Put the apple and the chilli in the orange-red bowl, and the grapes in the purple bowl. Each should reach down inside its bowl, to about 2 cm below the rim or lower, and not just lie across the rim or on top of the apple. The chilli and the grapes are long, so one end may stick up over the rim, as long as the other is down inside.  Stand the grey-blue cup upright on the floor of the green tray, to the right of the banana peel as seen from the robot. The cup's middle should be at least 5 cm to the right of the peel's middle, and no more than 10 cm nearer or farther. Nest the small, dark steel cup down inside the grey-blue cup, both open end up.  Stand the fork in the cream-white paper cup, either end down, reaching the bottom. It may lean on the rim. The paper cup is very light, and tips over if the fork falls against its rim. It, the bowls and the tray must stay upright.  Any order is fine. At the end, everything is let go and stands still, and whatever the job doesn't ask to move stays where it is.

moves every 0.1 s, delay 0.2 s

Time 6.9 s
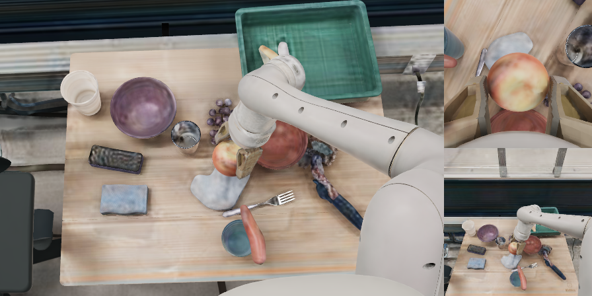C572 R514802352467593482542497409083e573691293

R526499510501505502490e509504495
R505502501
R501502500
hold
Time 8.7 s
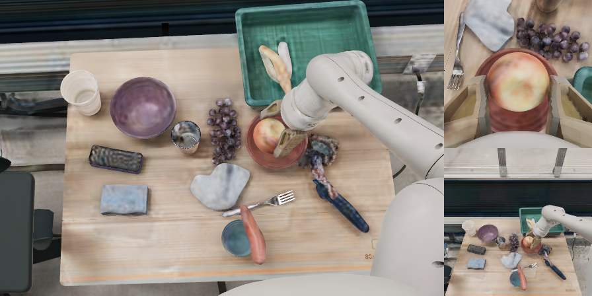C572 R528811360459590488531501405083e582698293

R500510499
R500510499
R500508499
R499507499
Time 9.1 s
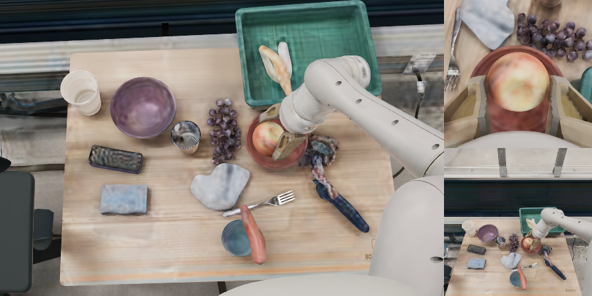C572 R528814359459590487531501405083e582700294

R500506499
R500506499
R500506499
R500506499
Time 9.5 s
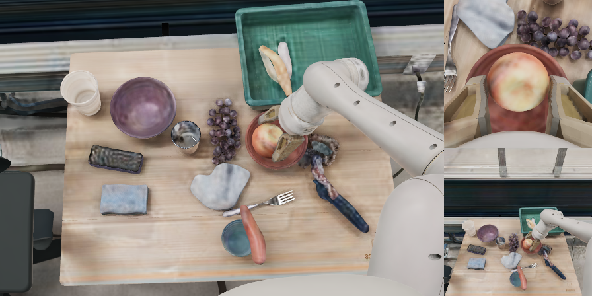C572 R527816359459590487531501405083e582702295

R500504499
R500502499
hold
hold
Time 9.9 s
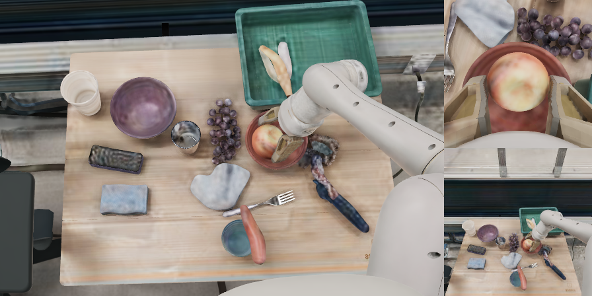C572 R527818359459590487531501405083e582702295

hold
R500501500500500500514
R500500500500500500508
R500500500500500500505
hold
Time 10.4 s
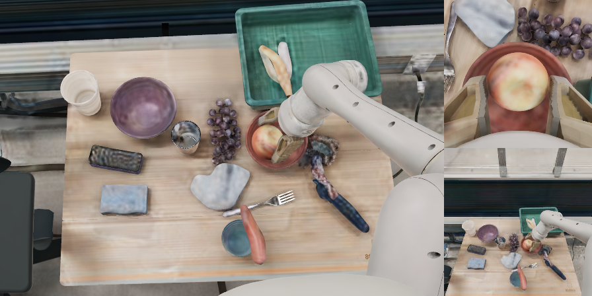C572 R527818359459591487531501405087e582702295

hold
hold
R500488500
R500476500
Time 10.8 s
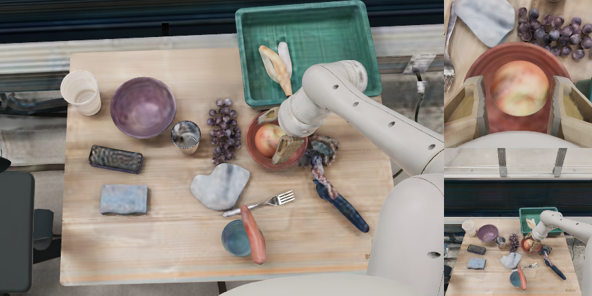C572 R527818359459591487531501405090e582702295

R499478499
R498486497
R499494496
R500496499
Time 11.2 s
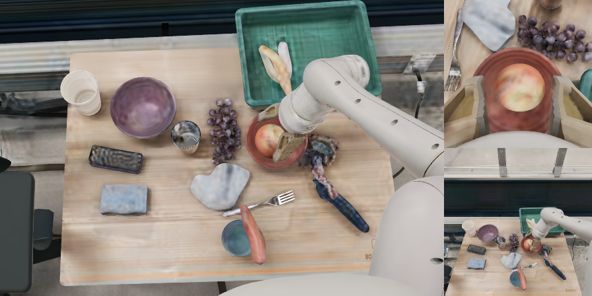C572 R527812359460591487532501405090e582699293

R500498500
R500498500
R500498500
R500498500
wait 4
R497499495500497500500e499498499
R489496482501488499500e499495497
R480493465503476499500e498490493
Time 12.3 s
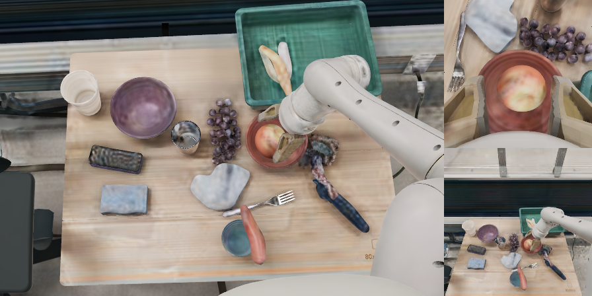C572 R527811358460591487532501405090e582698292

R474488450504465500500e497485490
R475485440505458499500e495481487
R477483437506453498500e494479484
R483482437507450497500e494478483
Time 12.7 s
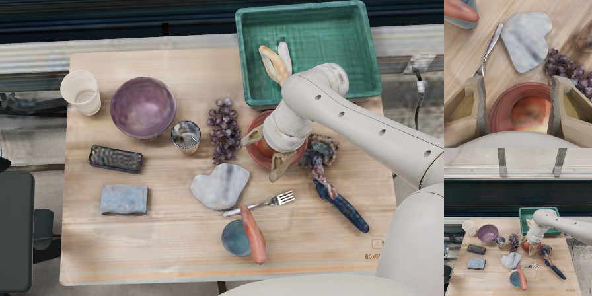C572 R519807337470592475573505432090e581692288

R490483442507451497500e493478482
R497484449506455496500e493479482
R501487460505461496500e494483485
R503490472504470496500e495487488
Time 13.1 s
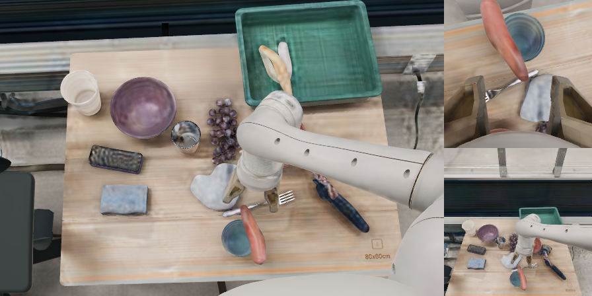C572 R515801316492595470599505490090e579685283

R503494484503482497500e497492492
R501497494501493499500e499496497
hold
hold
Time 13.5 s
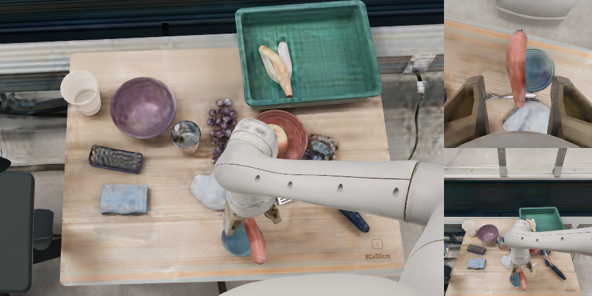C572 R517798306507597475596500527090e577680278

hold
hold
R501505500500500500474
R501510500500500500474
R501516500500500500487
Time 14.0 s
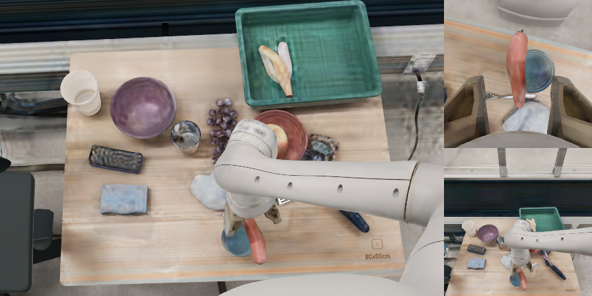C572 R517798306507597475596500527084e577680278

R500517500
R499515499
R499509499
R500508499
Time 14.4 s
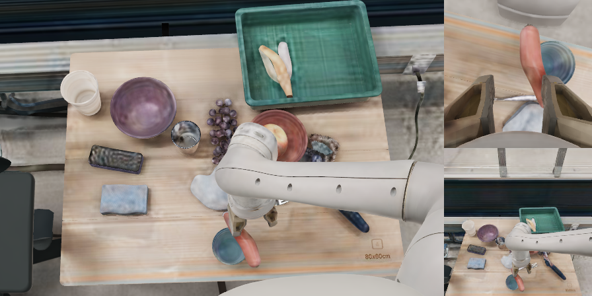C572 R517803306507597475596500527065e577683281

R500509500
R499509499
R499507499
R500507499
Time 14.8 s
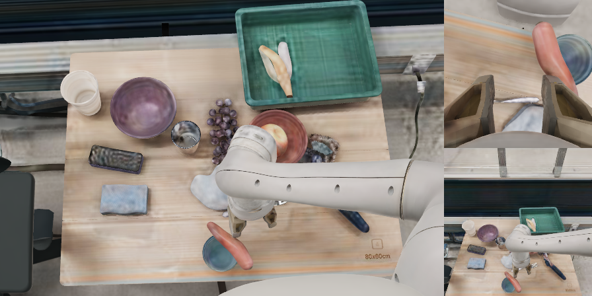C572 R517806306507597475596500527065e577684282

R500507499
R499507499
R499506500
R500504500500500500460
